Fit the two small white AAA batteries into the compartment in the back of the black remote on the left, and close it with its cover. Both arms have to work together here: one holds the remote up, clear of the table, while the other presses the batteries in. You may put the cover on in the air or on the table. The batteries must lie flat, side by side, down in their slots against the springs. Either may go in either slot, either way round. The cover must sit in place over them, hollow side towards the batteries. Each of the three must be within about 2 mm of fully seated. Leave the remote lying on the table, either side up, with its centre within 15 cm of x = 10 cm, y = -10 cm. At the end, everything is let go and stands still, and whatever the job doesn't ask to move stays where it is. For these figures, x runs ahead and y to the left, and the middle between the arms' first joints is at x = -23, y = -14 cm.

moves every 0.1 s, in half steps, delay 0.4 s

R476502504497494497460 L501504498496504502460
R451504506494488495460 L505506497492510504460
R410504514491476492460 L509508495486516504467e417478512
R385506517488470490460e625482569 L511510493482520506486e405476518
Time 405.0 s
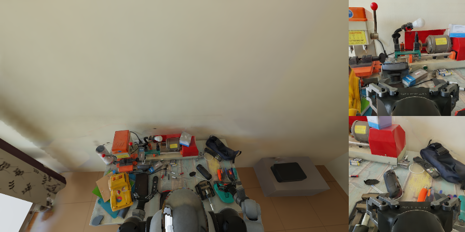C548 R581788345473558576594498535103e590746202 L440787334506527596600501493101e431729178

R373504519488466490460e722400626 L514510493481524508500
R369510511485464487468 L512510492479522506500
R372524501481462485484e698370751 L512510492481522508500
R372520504484462484495 L514510493481522508500
R381518509486464483500 L512510495481522508500
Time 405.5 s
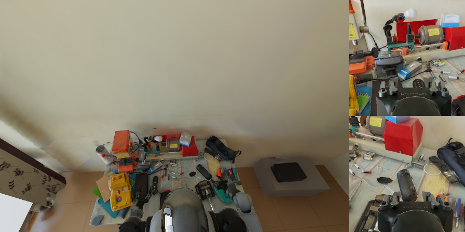C548 R561789350464566566586497550035e608742218 L442791332518540590598503479061e418727180

R384520515486466483500e514442773 L511506496482524506500
R374526521482462480500e478430803 L511508496482524506500
R362534526480456473500e441394851 L508510496481522508500
R371538528480454468500e421382850 L508508496485518506500
R382542530481452461500e400358848 L508504499489514504500e441486547
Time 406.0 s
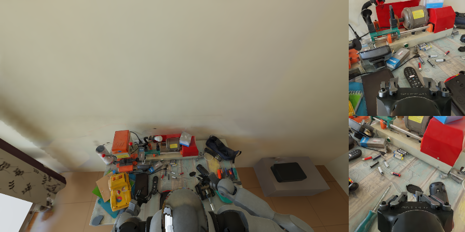C548 R533792350454575548571499570019e640724264 L446795329532558575591502459061e403725188

R415544531486454454500e401342815 L506504499493510502500e450478539
R452546536491460451500e403330775 L500504500495506503500
R494542539498470452500e419336711 L497504497
R524536543503480458500e440358645 Le491492505
R537522541506490471500e464400579 Le492492504
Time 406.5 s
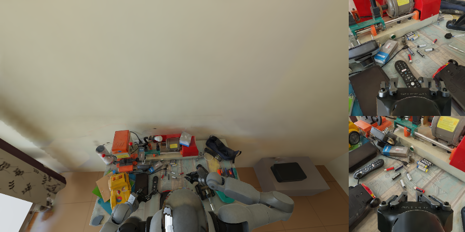C548 R507792350443575532559511580019e634723294 L448797329540568562584500446061e390725198

R524506528505498488500
R505502504
hold
hold
hold
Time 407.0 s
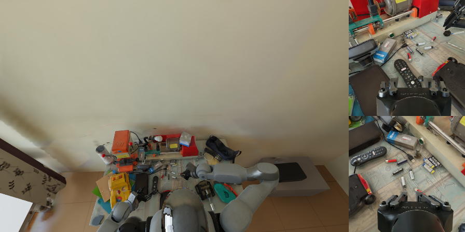C548 R506798355455586525549500587019e625707322 L448797328540569560584499446061e386724201

R493510499500496500500 L504506514500490500500
R484520497500490500500 L508512528497478500500
R474534497501482498500e467484540 L522516549494462501500e498584553
R467546496500478497500e455480551 L527518564494452501500e469592607
R467550502500476497500 L535522568493450502500
R469550503500478500500 L531528569490446502500e503632663
R481546505500488500500 L524536559492460504500e523614633
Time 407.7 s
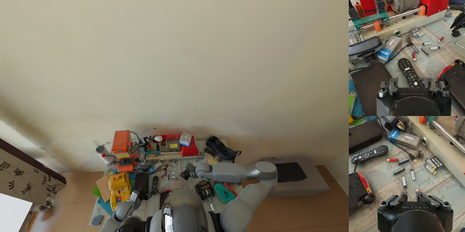C548 R503801354453586521543501590019e622706325 L447800334528571564592499461061e387733207

R490542502e463486532 L523540548493472502500e532588599
R494528501e466474529 L516532528497490500500
R500518503 L505524512
R502508504 L499512504e485490519
Re493494505 L500504503e483490517
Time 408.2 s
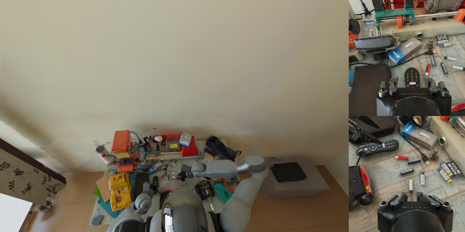C548 R496812354451586514529501596019e613705334 L452806348503575566600500496061e386754231

Re495494503
hold
hold
hold
R499500502 L499506502
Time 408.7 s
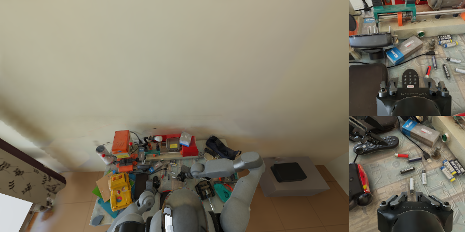C548 R496814354451586514529501596019e609702337 L453809350503575566600500496061e386757237

R497502503 L499510504
R496504502e481482513 L498512506e475482531
R497506500501502498500e479478516 L498512506e467476540
R502504501 L496508505
R500504497 L500510503
R497506497 L499510504e481484529
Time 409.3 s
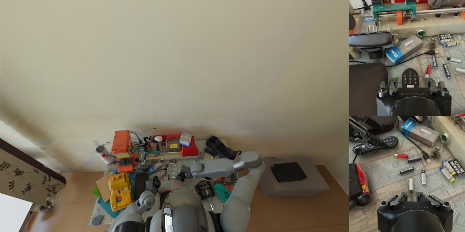C548 R496815354451586514529501596019e608701338 L453811350503575566600499497061e385756239

R497508497e484484510 L501512506e476480535
R500508497e483480512 L499510504
R502506501 L502510501
R500508503 L499510504e491492521
R500506500 L501506506e488488524
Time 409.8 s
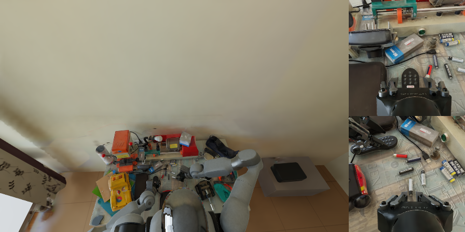C548 R495816354452586515530500595019e605699340 L452813352503575566600499496061e380752245

R500510497 L499506504
R500510497 L502504501
R498512499e486494507
R498512499e485492509 Le492490516
R500510500 Le489486520
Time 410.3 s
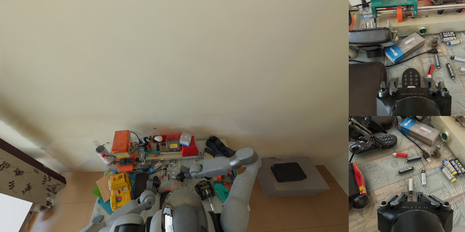C548 R495817355452586515530500595019e603697341 L452815352503575566600500496061e377749250

R500508503
R500500500 L500500500
R500500500
hold
hold
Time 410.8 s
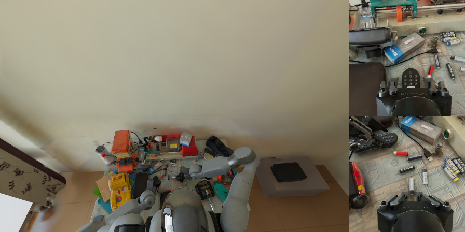C548 R495819355452586515530500595019e601697343 L453815353503575566600500496061e376748252

R501498498
hold
R500496500500500500481 L500500500500500500460
R498496499500500500481 L500502500500500500460
R498498499500500500489 L500500500500500500460
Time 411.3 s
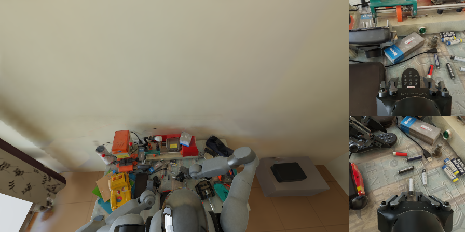C548 R495819355452586515530500595019e600697343 L453815352503575566600500496061e376748252

R498498499502500501492 L500500500500500500460e496494507
R498498499502500501492 L500500500500500500460
R498498499500500500492 L500500500500500500460
hold
hold
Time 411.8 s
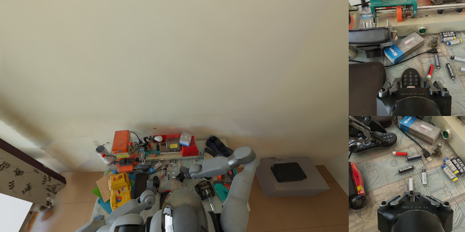C548 R495819355452586516530499595009e600697343 L453815353503575566600499496045e376748252

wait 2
R500486500 L499494502500510500490
R500470500 L497488500500520500490
R500446500500496500492 L492464501502514501490
R500432500 L492440504
R499422502500488500492 L503410503513518513490
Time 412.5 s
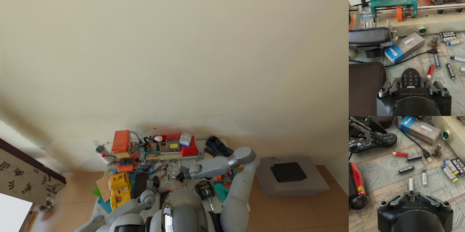C548 R495818355453587516530499595009e601695342 L453815352505575566600499494045e374745253

R501422498501480498492 L509394502522536526490
R505422504503476497492 L520406491530550535490e464416512
R503424503503476497492e493418484 L526422488535556539490e470412509
R503424505503476497492e487414481 L527438480534556544490
R506426502504476495492 L524438483534554544490
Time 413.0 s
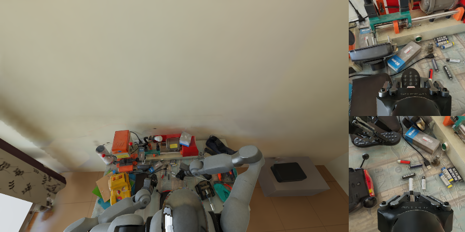C548 R495803354452587511522500598009e603685339 L451800353509571570597511477045e367732254

R507428504504478495492 L525440482537550543490
R505426504503478497492 L521438484541548544490
R502424507503478497492e482428475 L522446479543546546490
R501424508503478497492e475426474 L520448482546542545490
R504426508504478495492 L520452482547538544490
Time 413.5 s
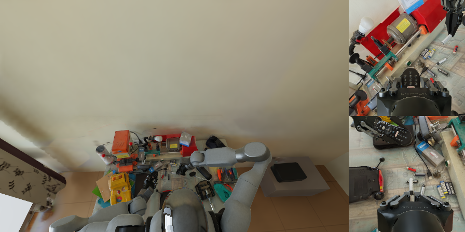C548 R496784353453589501500499600009e602667334 L456781351523550584563558449045e361712255

R504428508504478495492 L516452484548536545490
R499426504503480497492 L514454486552532543490
R498424506503480497492 L513452487557530544490
R495424506503480497492 L513458487559524541490
R495424506503480497492 L513456487563520539490
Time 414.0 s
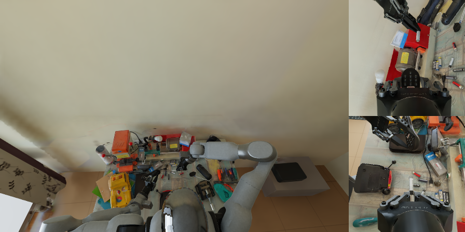C548 R497766352457590491479500598009e599653328 L462766347541524588513594468045e360700254

R495424506503480497492 L513460487565516538490
R495424506504482498492 L513460490566518533490
R495452506503490500492 L505478497539506519490
R496452505503488500492 L503478497543498520490e520586403
R498442499501484496492 L516460487565498525490e535622376
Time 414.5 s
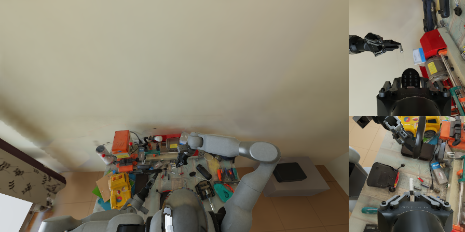C548 R496748351462591483462501592009e596645323 L467752344557493582476594526045e361701252

R481428498503484497492 L507452488585490529490e560660361
R471434491503486500492e478486498 L494468498585484526490e585668381
R455452479503490500492e476490504 L503472497578484518490
R446468471 L508468496578482512490
R450482469 L507476498562484507490e642648456
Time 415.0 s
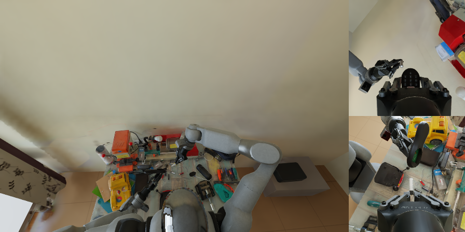C548 R495734350467592479450501587009e592639321 L473742340566465567462562569045e368722240

R464488478 L502484504546488504490
R475492487 L500488503530492504490
R484494492 L500492503520494504490e567548498
R493496496 L499496502509496502490e544528494
R497496500 L496498505
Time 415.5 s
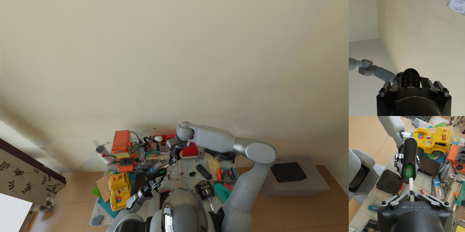C548 R484726344468592479446500584009e586636321 L476735337564437544450509586045e394757222

hold
hold
hold
R494504498
R488510493501500498491
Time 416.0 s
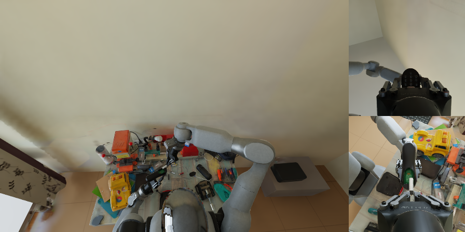C548 R482726343468592479446500584010e584636321 L475734338564435541447501585045e405765222

R485516487
R484520484501498496492
R486522486e473490501
R487524487e474492500
R494518492
R494512492
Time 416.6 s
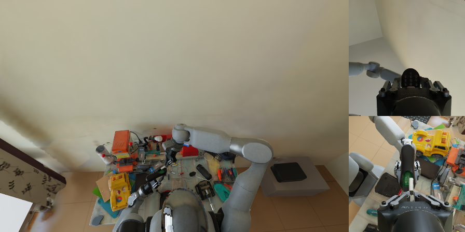C548 R479728341469593480446500584010e581635322 L475734338564435541447501585045e405765222

R494506495
R494504495
R495504496498500499514
R497504497498500499505
R498500499
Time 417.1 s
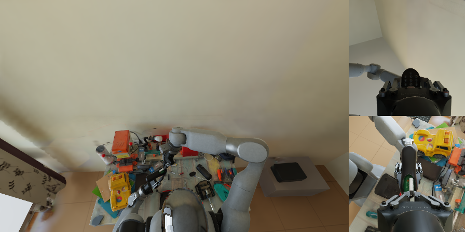C548 R476731339469593480446500584010e577634322 L475734338564435541447501585045e405765222

Re495492491
R503494500496500505500e511498493
R507488504495502509500
R515488507491502514500
R518494507489500517500
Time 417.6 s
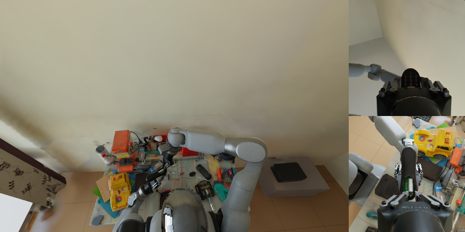C548 R475731338470593479446501584014e578634322 L475734338564435541447501585045e405765222

R518504507490500512492
R515508504492500509492
R508506499496500505495
R506504499
hold
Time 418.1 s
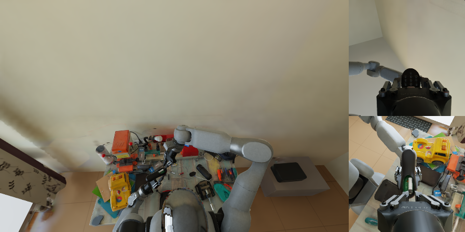C548 R478728341460588474446500584012e584637322 L475734338564435541447501585045e405765222

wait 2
R500510500
R498518499
R497514495
R492508491
R488502490
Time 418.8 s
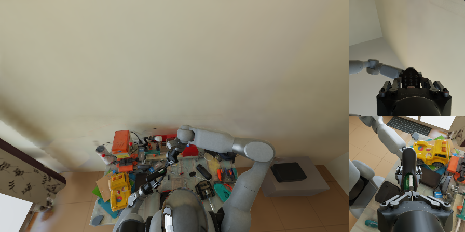C548 R479729341458586473446500584003e587639323 L475734338564435541447501585045e405765222

R484500484
R489500488
R492500488
R493504489
R495508491
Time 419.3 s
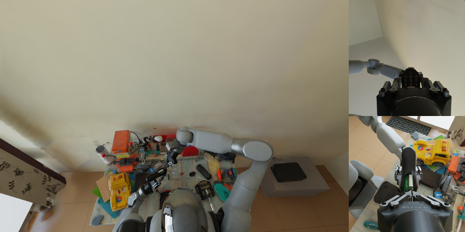C548 R477731340458587473447500585003e586639324 L475734338564435541447501585045e405765222

R501508496
R507504501
R512498502
R509492502e510508503
R502484501e506504502
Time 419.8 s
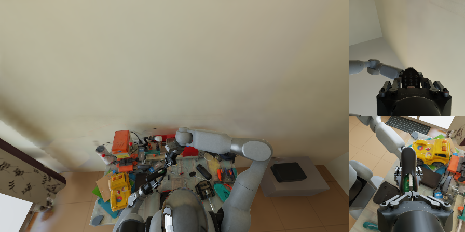C548 R477733339458587474447500585003e586639324 L475734338564435541447501585045e405765222

R494476498
R484482492
R476490488
R479504488
R486512491
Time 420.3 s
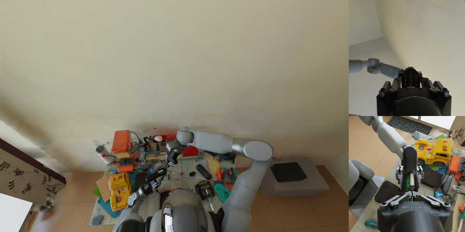C548 R478731339458587472446501584003e586640325 L475734338564435541447501585045e405765222

R494516492
R498516493
R499508494
R499506494
R499506494
